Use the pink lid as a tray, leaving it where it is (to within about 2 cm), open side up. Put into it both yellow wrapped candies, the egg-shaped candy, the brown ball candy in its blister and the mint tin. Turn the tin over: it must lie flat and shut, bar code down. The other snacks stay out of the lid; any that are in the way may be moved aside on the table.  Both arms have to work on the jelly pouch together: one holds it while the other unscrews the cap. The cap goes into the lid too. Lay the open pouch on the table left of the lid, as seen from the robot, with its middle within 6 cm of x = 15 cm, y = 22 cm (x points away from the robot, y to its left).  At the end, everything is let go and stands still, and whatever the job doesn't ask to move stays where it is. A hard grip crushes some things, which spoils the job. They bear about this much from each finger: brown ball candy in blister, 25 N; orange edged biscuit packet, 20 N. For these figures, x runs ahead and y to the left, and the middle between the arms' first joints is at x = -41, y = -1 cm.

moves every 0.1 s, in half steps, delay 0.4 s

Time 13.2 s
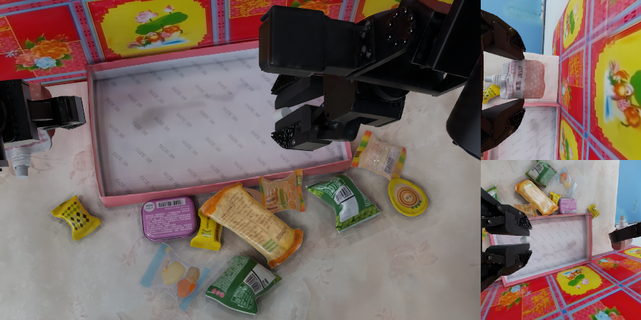C566 R512680346458590510501489599015e600612282 L439683341493591540598500517072e408586249

R505548497e487528490 L509528507
R495530491 L505516505
R496512497500500502518 L504504503500500498514
R498504498500500500518 L504498503500500498512
R497502495500500500515 L505496505500500498510
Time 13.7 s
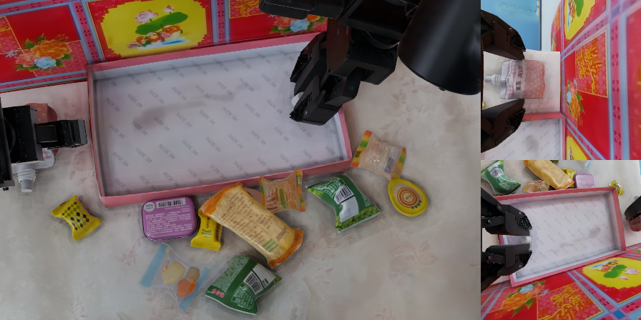C566 R516695353464593502504500600015e585610287 L438697342492591540599501517072e412593252

R499500496500500500507 L505496505500500498506
R499502496 L507496505
R498504498 L506496503
L504496503
hold
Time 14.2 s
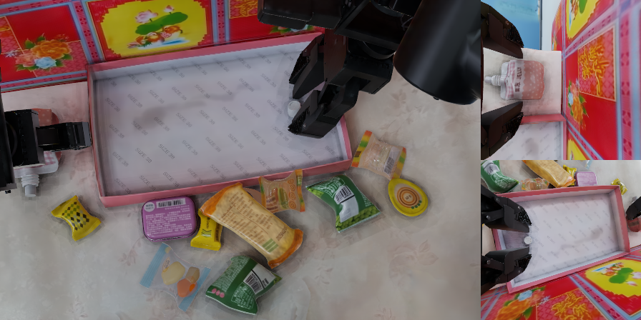C566 R515696353463593502504499600031e584612286 L438698342493591540599501517083e413594253

hold
hold
hold
R500484498 L500488500
R500470500 L500478500
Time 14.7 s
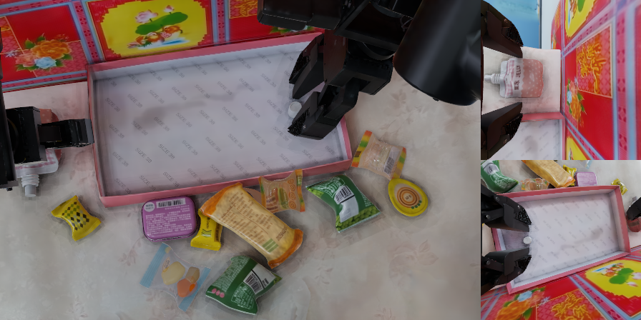C566 R515696353463593502505500600031e585611286 L438697343493591540599500517083e412593252

R497450491500506500505 L498454500500500502494
R495436481500512500505 L501438496500498502494
R484448447502524502510 L515444482500492500479
R476466420502538502508 L526460463498486498481
R466484388498544502512 L541484439496480497470
R463488381499548504509 L549496426494474497478
R463492381497548506509 L557508417492476497479e488540472
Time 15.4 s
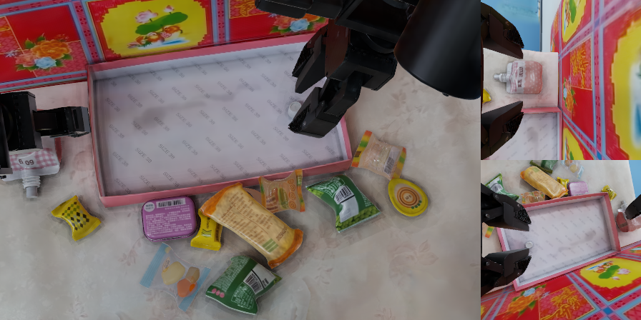C566 R515685349464593507516499599037e588612285 L440686341492592539598501519076e410590250

R481486386502558498505 L554506425492476497488e493542477
R483482380500558498500e495558455 L541506443494482497493
R484476378498556498500e505554454 L528504462496488497500
R497470400498546498500e508542463 L511502481498494500500
R509470425497538495500e508532471 L501502492
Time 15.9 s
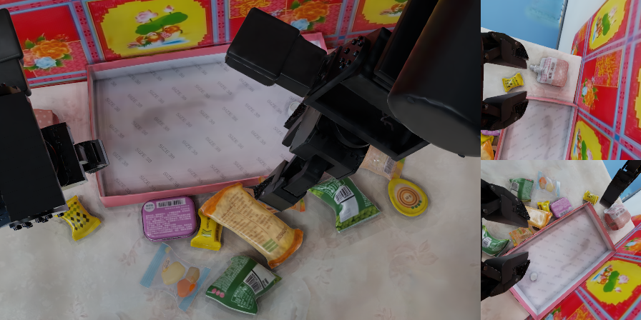C566 R508686329466593517545500589051e589622279 L452684324485593533592500540041e406593245

R518476448495528493500e507522479 L496502497
R521486471495518495500e506512489
R511498494498506498500
R504500503
hold
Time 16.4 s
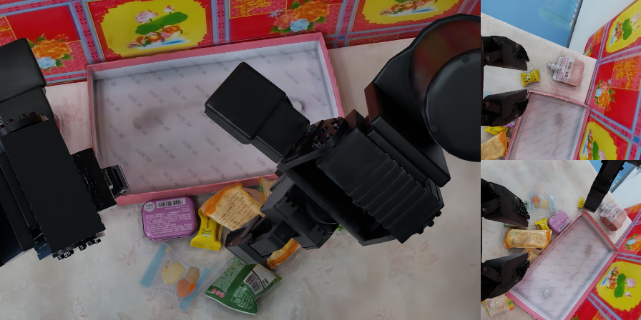C566 R505683315471593524562500578051e589627275 L455684319485594530590500544039e405596243

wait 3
R502510502
R502522502
R502538498
R500550498e520492503
R501548496e525484508
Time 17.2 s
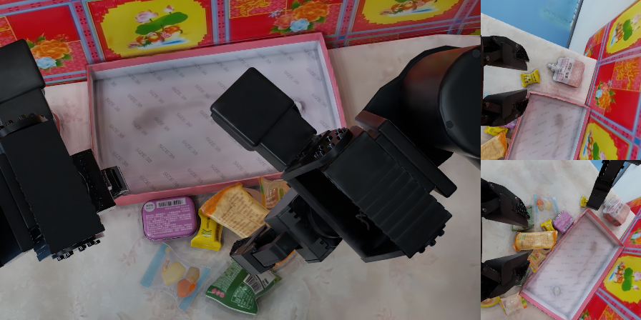C566 R506684314472593524565499576051e590628274 L455685319484594530589500545039e405596243

R506540501
R501526496
R503520496
R503512496498500500495e509492505
R505508497498500500495e509490505
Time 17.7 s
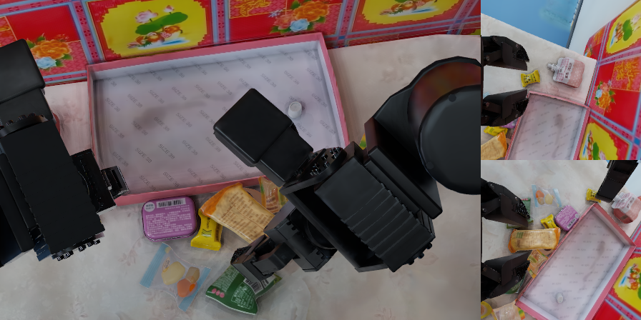C566 R506694315472593524564500576051e592628273 L455685319484594530589500545039e405596243

R507506497500500498495
R505506497500500498490
R503506494498500500490
R503504496498500500490
R502502500500500500490
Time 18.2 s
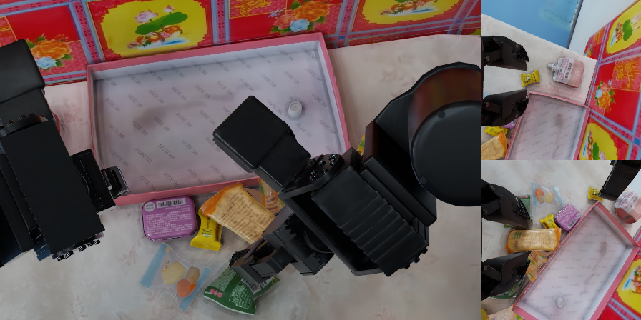C566 R506696315472593525565500576048e593627274 L455685319484594530589500545039e405596243

R502502500500500500490
R502502500500500500490
R502502500500500500495
R502502500500500498495
R502492500500500498495
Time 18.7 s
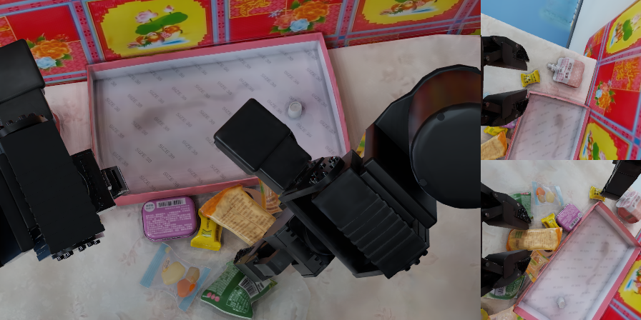C566 R506696314472593524565500576037e593627274 L455685319484594530589500545039e405596243

R500484500500500500505
R498452502
R497424504
R494428511e508462527
R497446510e510462526
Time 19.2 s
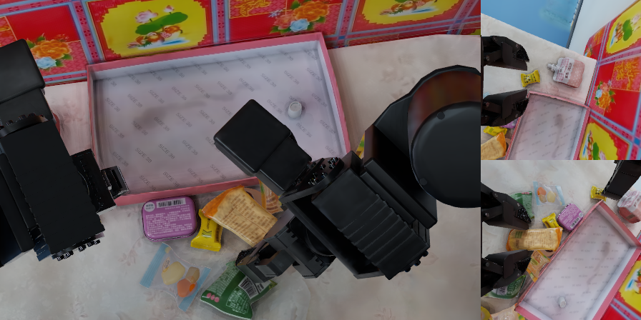C566 R507696314473593523565500576037e593626275 L455685319484594530589500545039e405596243

R499470506
R495488503
R496496501
R496494501
R496494501
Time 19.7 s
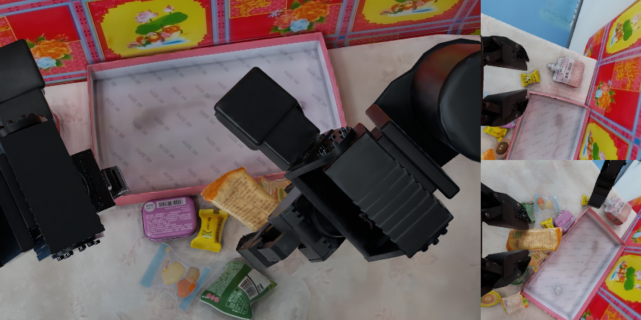C566 R507683314472593524565500576037e595621278 L455685319484594530589500545039e405596243

R496494501
R496496501
hold
hold
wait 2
R514500490
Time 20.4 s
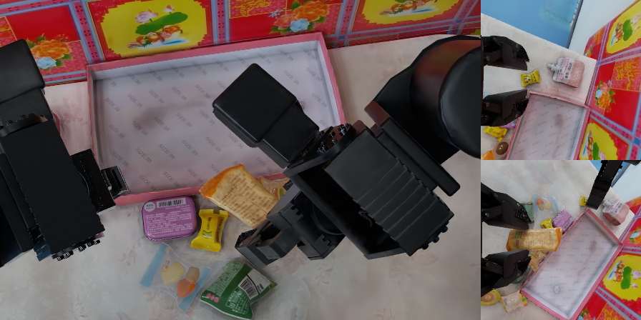C566 R506682314472593524565500576037e596621278 L455685319484594530589500545039e405596243

R529500480500498500500
R560502460500494500500
R581500445500490500500
R588506440500490498500e595482459
R582510439500490500500e592476455
R559534456500492500500
R539552469
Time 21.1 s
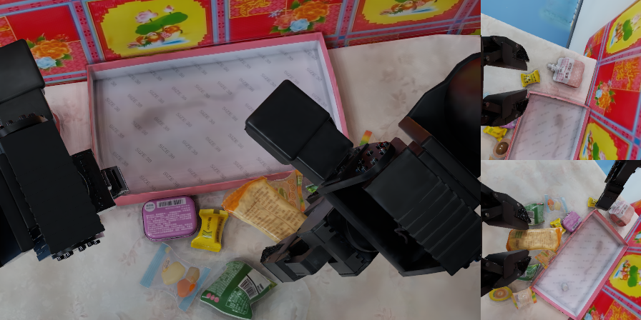C566 R517682307471593523562500578037e605620274 L455685319484594530589500545039e405596243

R517556480
R507556491
R501540494
R501526492
R501512496500500500516
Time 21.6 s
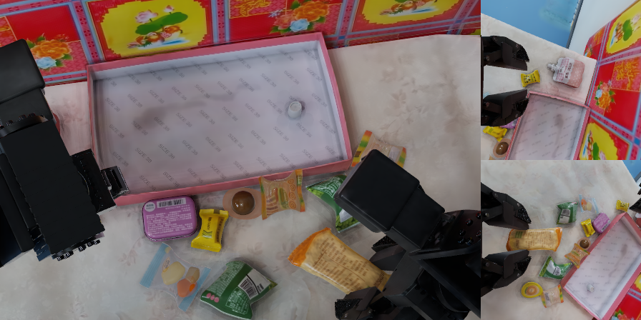C566 R531690299470593522558500581037e620619265 L455685319484594530589500545039e405596243

R503504496500500500516
R503502496500500498512e503492507
R502502498500500498505e501492506
hold
R504502501
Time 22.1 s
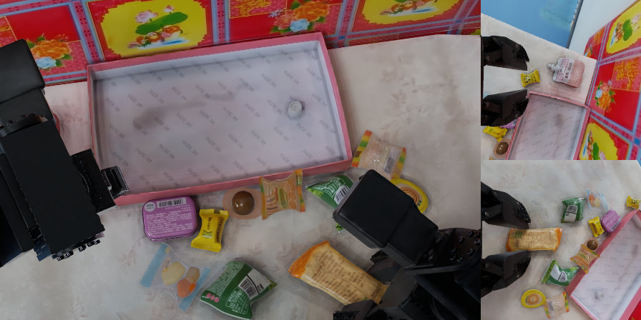C566 R530696298469593522558500581047e620621262 L455685319484594530589500545039e405596243

hold
hold
hold
hold
hold
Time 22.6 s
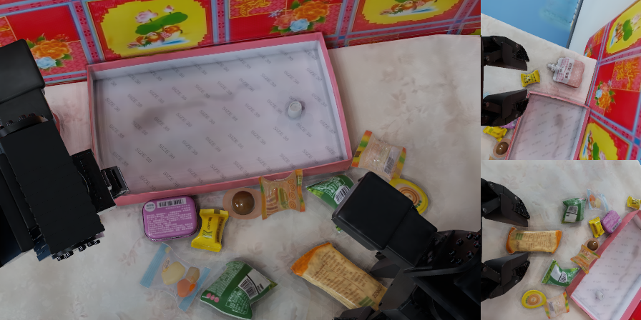C566 R530696298470593522558500581052e620620263 L455685319484594530589500545039e405596243

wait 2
R500484500
R500470500
R508450517500504502500
R516438531502508502500
R536452568506518501500
R549472590504526503500
R560488602504532503495
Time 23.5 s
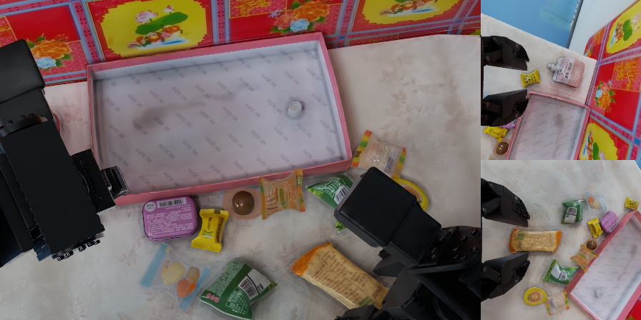C566 R531691298470593520559501581052e621618264 L455685319484594530589500545039e405596243

R562494602504532503495
R547496578502524500500
R533496553502516500500
R511498524500508502500
R503498509
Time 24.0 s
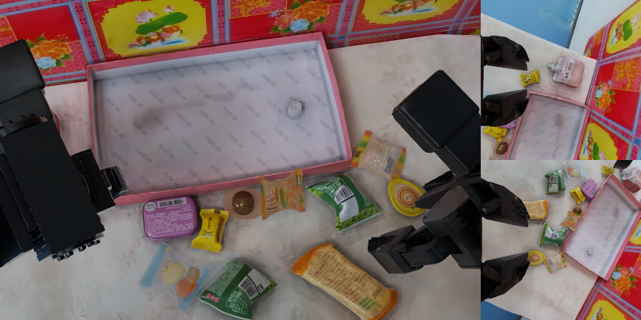C566 R543684319474592530576500565049e625613265 L455685319484594530589500545039e405596243

hold
hold
hold
hold
hold
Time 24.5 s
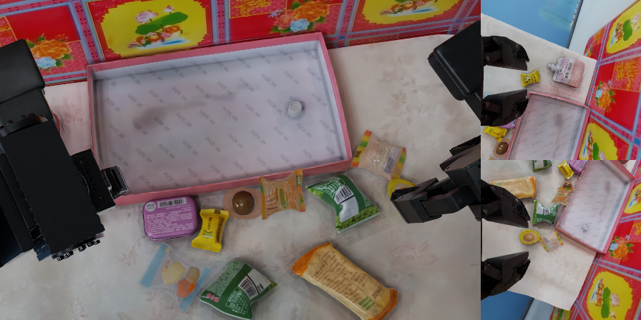C566 R548684326477592532580500559047e625612265 L455685319484594530589500545039e405596243

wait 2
R496510499
R492522499
R493542495
R495554493
R497552491
R499546494
R501534496
R501522494
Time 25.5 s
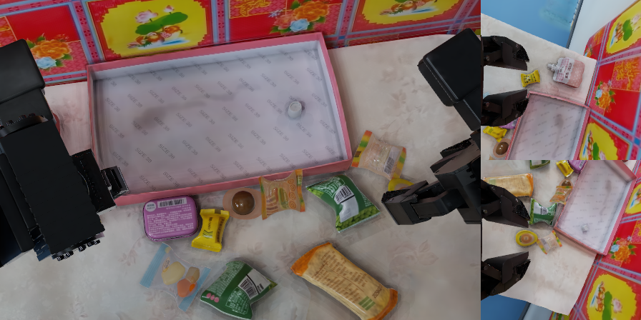C566 R546690326476591533580500560047e624614265 L455685319484594530589500545039e405596243

R501512496500500500480
R501508496500500500480
R501504496500500500485
R503504496500500500491
R503494496500500498491
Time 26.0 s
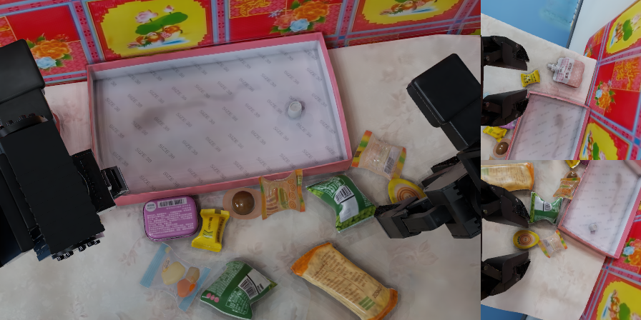C566 R546697326476592532580500559043e623617264 L455685319484594530589500545039e405596243

R503486496500500498491
R500454500
R501428506
R498430512
R499446508
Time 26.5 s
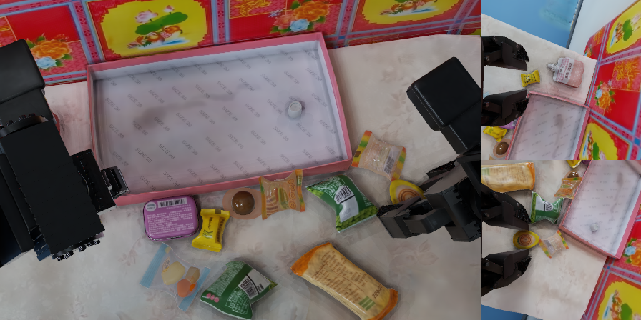C566 R546696325477592532580500559037e623616264 L455685319484594530589500545039e405596243

R499472504
R501490504
hold
hold
R488498512
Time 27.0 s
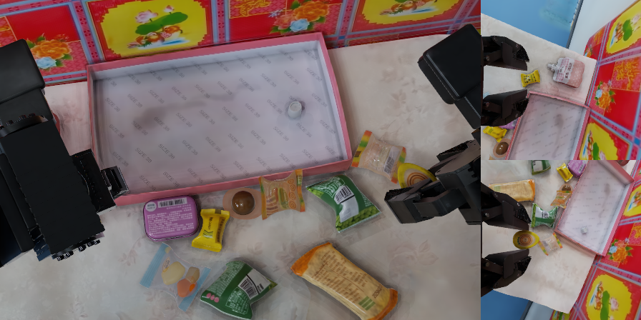C566 R546683325477592532581500559037e624613266 L455685319484594530589500545039e405596243

R474498524502502502490
R447496547504506503490
R432496565504508503490
R416494575505510505490
R419496581506512503490
R414496578506510503490
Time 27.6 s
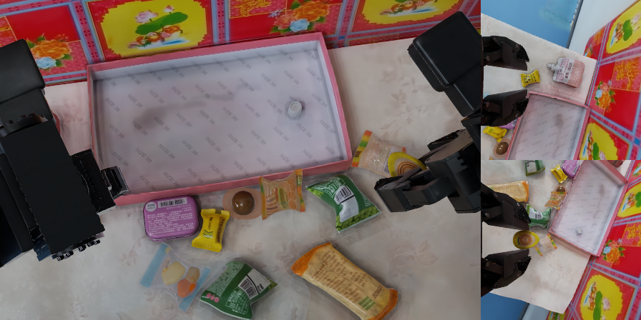C566 R541683330477591534582499558037e618614270 L455685319484594530589500545039e405596243

R415496580506510503490
R420502575506510503490
R427506570506510503490
R451530547502506502490
R471548530502504500490
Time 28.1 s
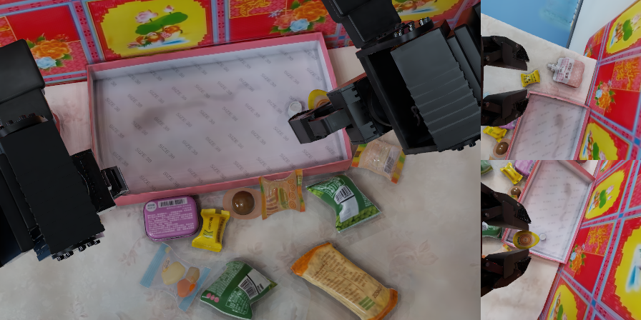C566 R518682350476588540586500551037e597616280 L455685319484594530589500545039e405596243

R494560515
R498556502
R504542499
R500526498
R498510500500500500516
